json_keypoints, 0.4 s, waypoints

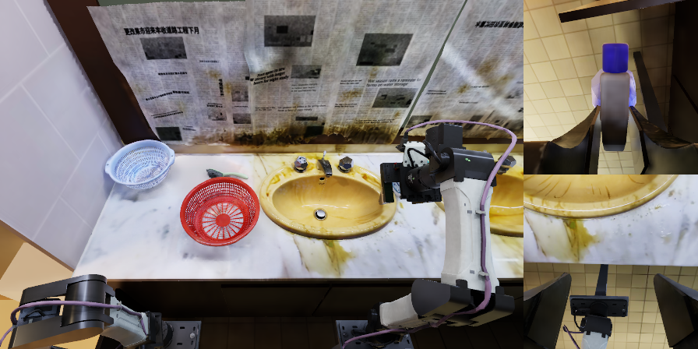R 276 -352 306, 48 2 -88, 2 -100 -1, 87. L -78 549 -36, -1 29 -96, 99 -16 -6, 28. Camera -129 30 888, 65 -1 -76, -1 -100 1
{"right": {"points": [218.8, -353.9, 411.4, 275.2, -298.2, 306.7, 277.2, -405.1, 305.5]}, "left": {"points": [-76.5, 514.7, 78.8, -54.4, 545.1, -37.6, -101.3, 552.7, -34.8]}}

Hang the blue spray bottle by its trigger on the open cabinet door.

{"right": {"points": [218.6, -353.9, 411.5, 275.1, -298.1, 306.8, 277.1, -405.0, 305.6]}, "left": {"points": [-102.2, 523.9, 26.9, -93.5, 556.8, -88.6, -113.4, 558.0, -88.1]}}
